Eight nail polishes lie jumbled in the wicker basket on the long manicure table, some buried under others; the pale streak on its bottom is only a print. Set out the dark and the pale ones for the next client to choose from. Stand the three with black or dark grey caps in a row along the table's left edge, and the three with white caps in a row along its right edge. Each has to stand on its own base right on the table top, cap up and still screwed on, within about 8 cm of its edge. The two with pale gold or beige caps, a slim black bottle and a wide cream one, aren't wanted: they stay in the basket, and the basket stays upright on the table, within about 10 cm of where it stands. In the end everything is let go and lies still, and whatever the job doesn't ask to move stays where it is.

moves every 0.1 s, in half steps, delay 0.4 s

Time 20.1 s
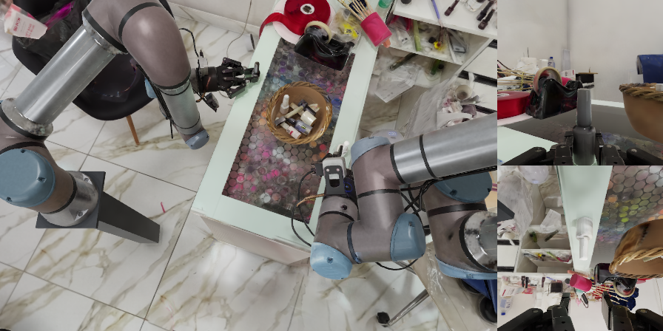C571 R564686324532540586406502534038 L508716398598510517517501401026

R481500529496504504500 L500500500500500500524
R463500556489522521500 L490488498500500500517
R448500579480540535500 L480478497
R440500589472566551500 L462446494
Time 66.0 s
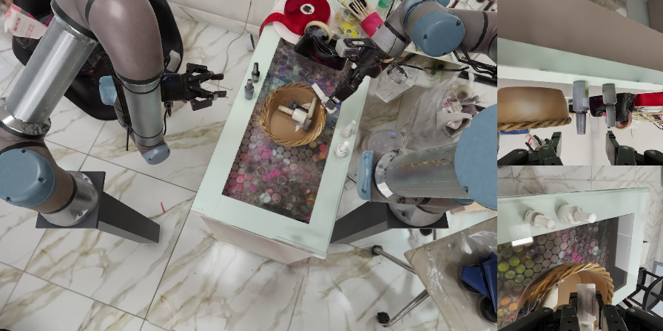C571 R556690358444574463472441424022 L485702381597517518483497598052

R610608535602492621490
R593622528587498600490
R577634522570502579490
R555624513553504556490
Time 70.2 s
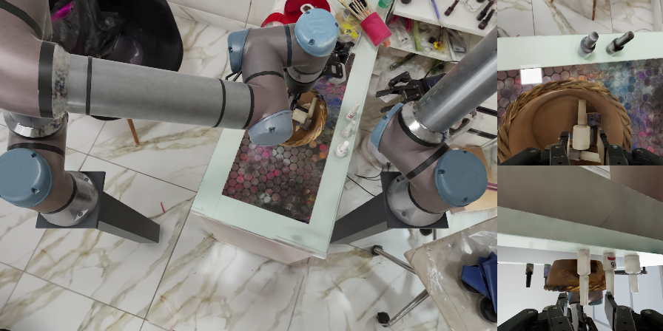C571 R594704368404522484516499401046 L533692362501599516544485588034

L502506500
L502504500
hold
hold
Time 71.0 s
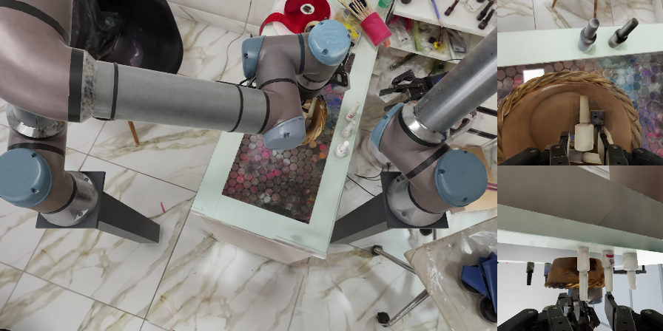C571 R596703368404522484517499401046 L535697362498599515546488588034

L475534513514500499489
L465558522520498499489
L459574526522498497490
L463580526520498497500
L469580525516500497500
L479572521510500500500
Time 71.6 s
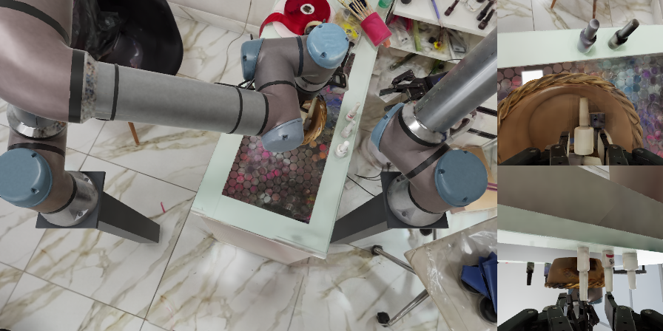C571 R596703368404522484517499401046 L534699363497598517546486588029

L487564519506500500500
L493550514
L495540512
L496532510
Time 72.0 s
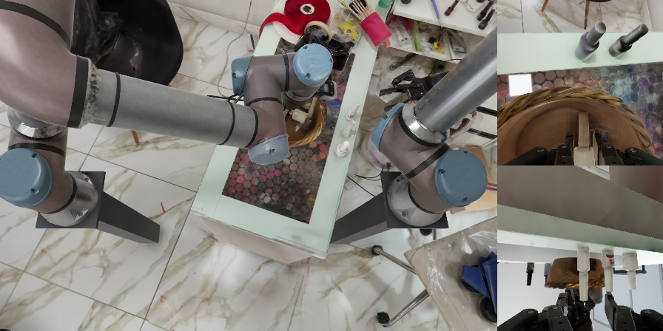C571 R596703368404522484517499401046 L530708366498597525545478586023

L496528508
L496526508
L496524506
L498520506
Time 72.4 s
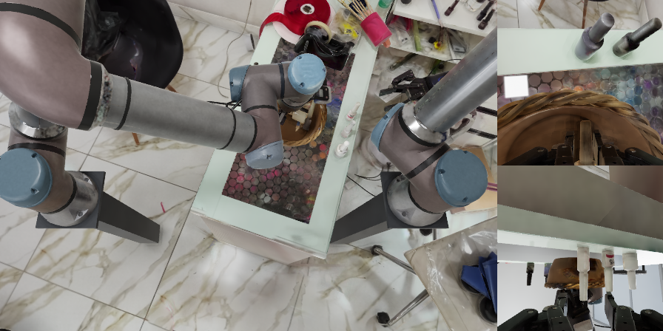C571 R596703368404522484517499401046 L529714367499596527545477586023

L498514504
L498508502502500500477
L498506502502500500477
L498504500502500500477
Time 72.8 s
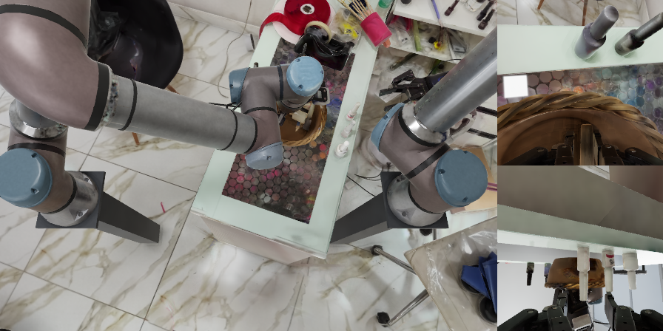C571 R596703368404522484517499401046 L528717368499596527545477586023

hold
L498502498500500500486
L498502498500500500486
L498502498498500500486
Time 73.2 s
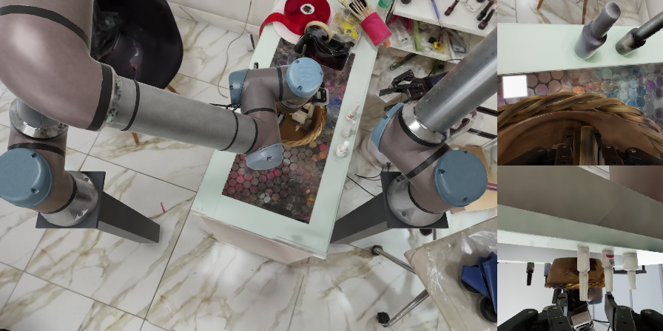C571 R596703368404522484517499401046 L528718369499596527545476586019

hold
hold
hold
hold
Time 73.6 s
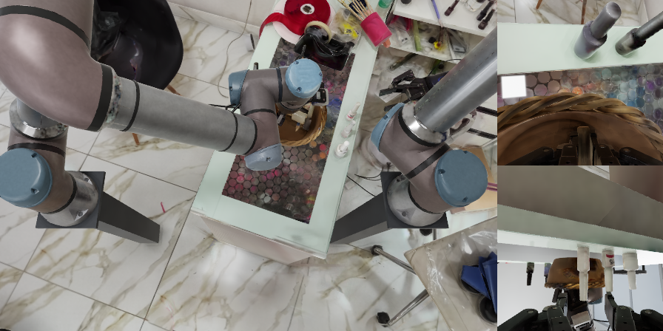C571 R596703368404522484517499401046 L528718369499596528545476586014

hold
L500482500
L500464500
L500440498
L502418496
L499410486488506509490
L495408474479514517490
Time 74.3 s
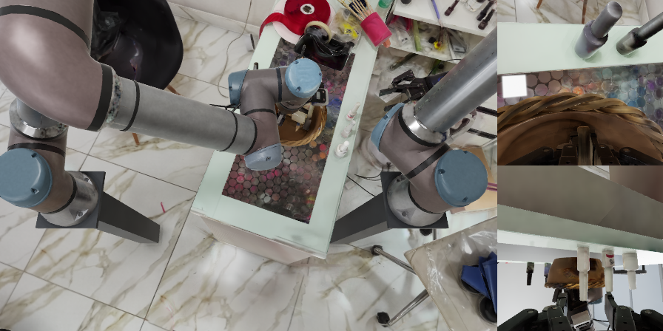C571 R596703368404522484517499401046 L528718369499596527545476586014

L490432452465522528490
L485456437455526532490
L485496439457526530490
L487530445459522526490
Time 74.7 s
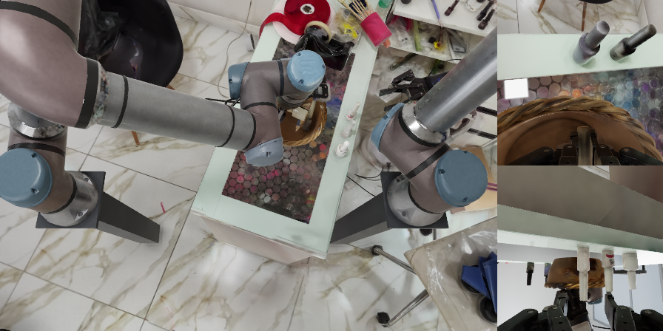C571 R596703368404522484517499401046 L528711368497596526546478586014

L490554460471516519490
L495564476480510511490
L497560486490504506490
L500552494494502502490
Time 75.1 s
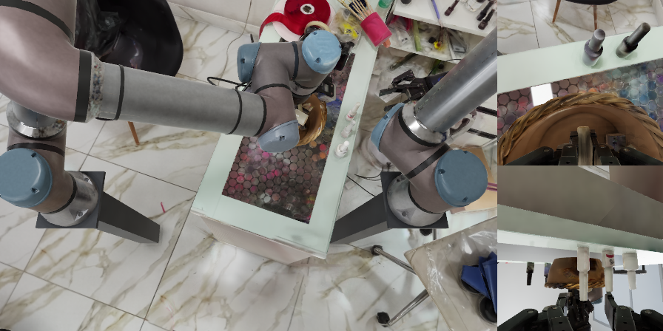C571 R596703368404522484517499401046 L526706362488599512556497583014

L500542496
L500534498
L500522500
L500514500
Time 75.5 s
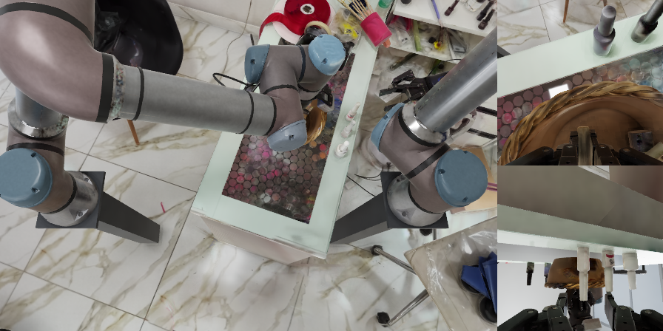C571 R596703368404522484517499401046 L525713358482598503560509580014

L500506500500500500514
L500502500500500500509
L500500500500500500509
L500500500500500500509
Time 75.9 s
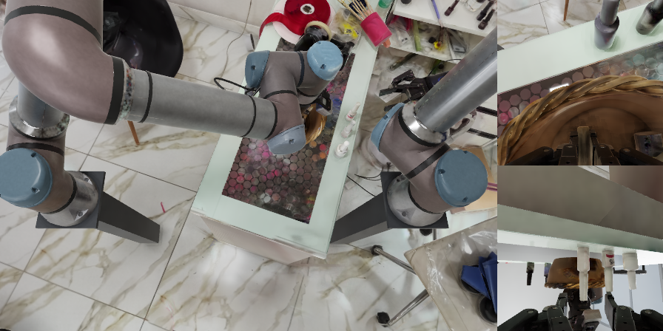C571 R596703368404522484517499401046 L525717358482598502560509579014

L504482500
L508466500
L524438499
L540412498
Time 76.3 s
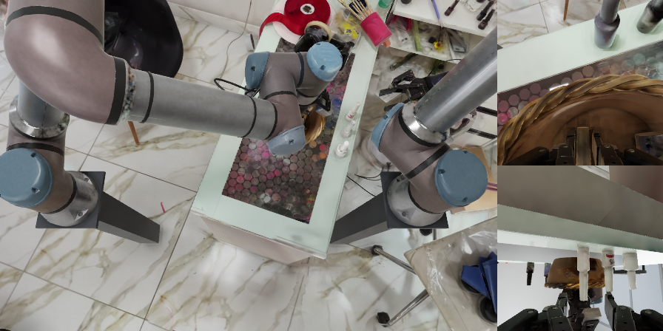C571 R596703368404522484517499401046 L525718358482598502560509579023

L558402499519494479508
L568402501536488460508
L576408504549480440508
L578416504559476427508
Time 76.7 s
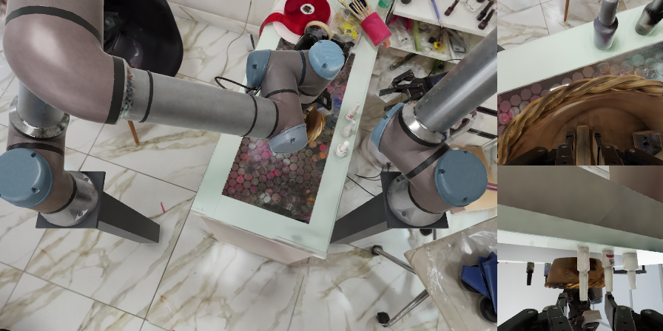C571 R596703368404522484517499401046 L526715358481598502560510579023

L570428505549480436500
L560438503538484448500
L542454500524490465500
L526470499513494479500
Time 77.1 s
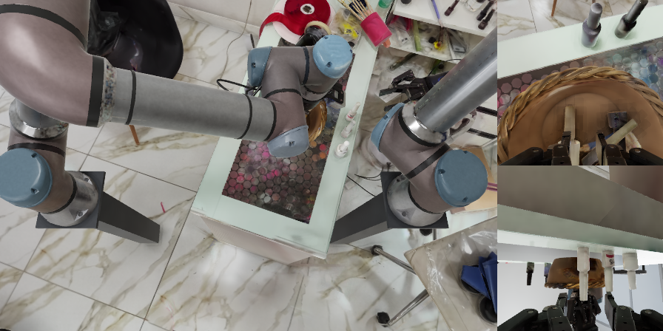C571 R596703368404522484517499401046 L534705358494599514557492582031

L514482499507496488500
L508488500504498494500
L504492500
L502494500
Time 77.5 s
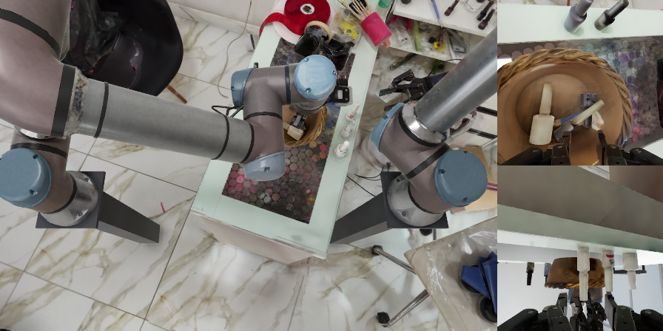C571 R596703368404522484517499401046 L541698359514594531546466582031

L502494500
L500496500
hold
hold
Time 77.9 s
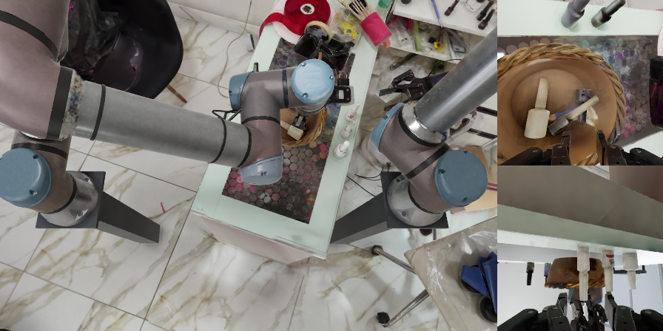C571 R596703368404522484517499401046 L543696359517593534544462581031

hold
hold
hold
L494516500511534512506
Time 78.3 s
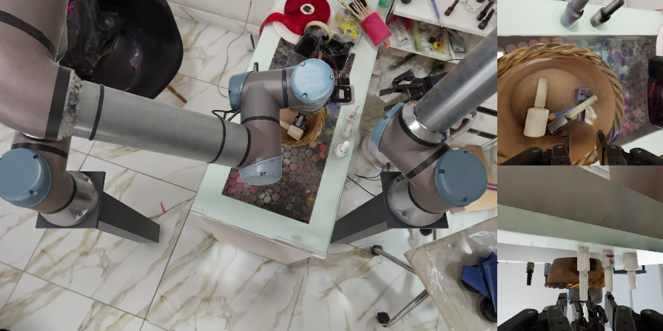C571 R596703368404522484517499401046 L543696359517592534544462581031

L490530502521568523506
L486548507534600534495
L484562511540622544495
L487576515542624546490
L489582521542620546490
L495578522534594538500
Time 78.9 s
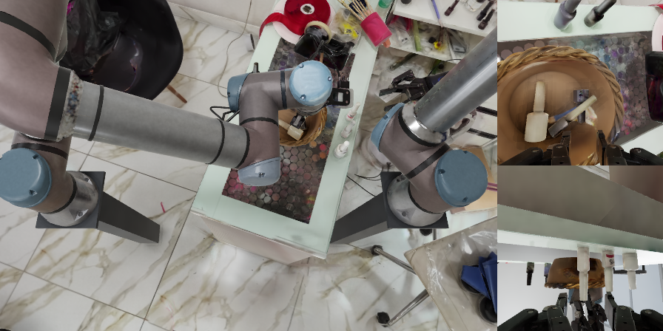C571 R596703368404522484517499401046 L542697359518592535554461574034

L499574524525568529500
L501560522517542519500
L503548518511524512500
L503538516506512506500
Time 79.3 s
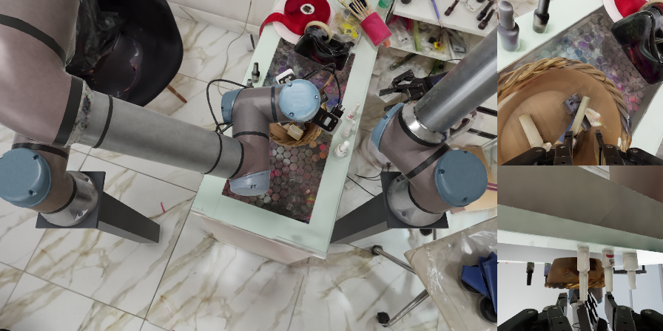C571 R596703368404522484517499401046 L540705360521589540588465532026

L505532514502506502500
L505528514
L505526512
L504520510
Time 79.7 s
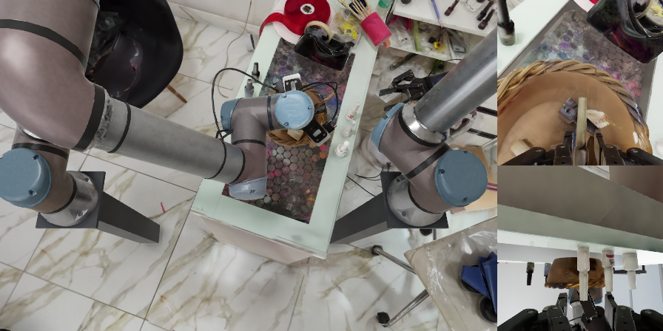C571 R596703368404522484517499401046 L541712363522588543596472508026

L504514506
L504508504500500500474
L502504502500500500474
L502502502500500500474
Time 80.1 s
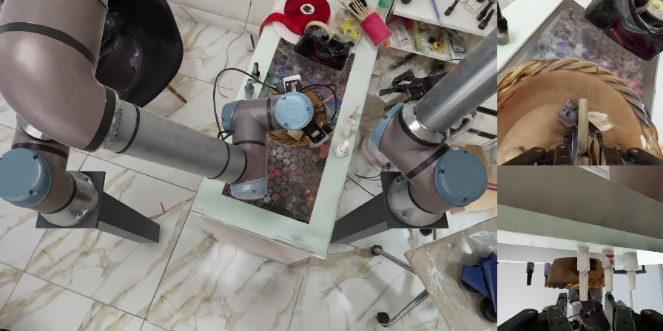C571 R596703368404522484517499401046 L541715364522587543596473506026

hold
L500502500500500500488
L500502500500500500488
L500502500500500500488
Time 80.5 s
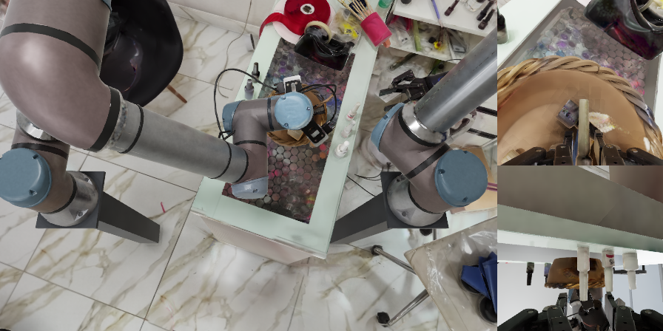C571 R596703368404522484517499401046 L541716365522587543596473506020

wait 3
L498482500
L498462500
L490442494492494504490
L484422491484488507490
L465428480469474515490
L446438468455462522490
L430460459447452528490
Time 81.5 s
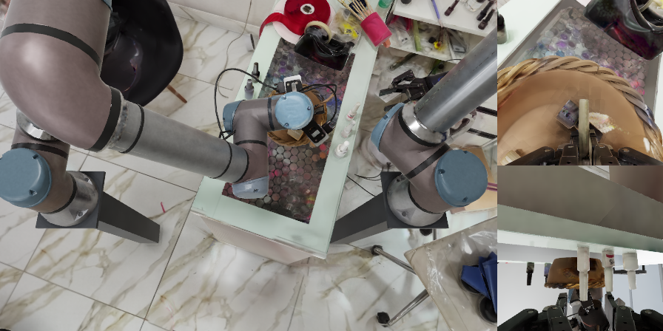C571 R596703368404522484517499401046 L541716365522588543596473506013

L418476454444448535490
L426502457453456530490
L434520463463466524490
L455530474477478515490
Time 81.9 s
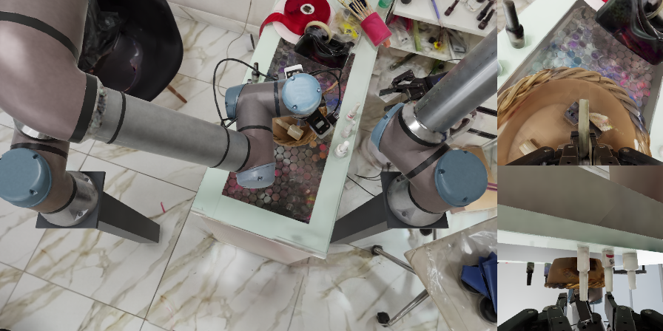C571 R596703368404522484517499401046 L538708363513593535596480517013

L471538483486486509490
L484536491494492504490
L490534496
L494524498
